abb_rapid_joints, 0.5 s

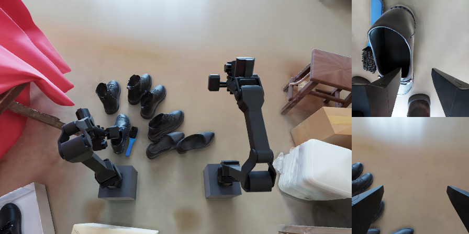R joints 0 70 74 -44 0 0, 355 -251 439, 77 0 -64, 0 -100 0, 86. L joints 27 94 35 -22 11 -158, 239 337 117, 22 -10 -97, -7 99 -12, 40. Camera -154 -18 1085, 46 -2 -89, -2 -100 1
T_ROB_R: MoveAbsJ [0.1,70.3,74.1,-43.9,0.2,0.0], vmax, fine, tool0;
T_ROB_R: g_MoveTo 85.8;
T_ROB_L: MoveAbsJ [27.3,94.2,34.9,-22.0,10.7,-158.3], vmax, fine, tool0;
T_ROB_L: g_MoveTo 40.5;

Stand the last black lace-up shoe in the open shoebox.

T_ROB_R: g_MoveTo 86.0;
T_ROB_L: MoveAbsJ [25.8,95.1,34.1,-20.6,10.8,-159.8], vmax, fine, tool0;
T_ROB_L: g_MoveTo 40.2;
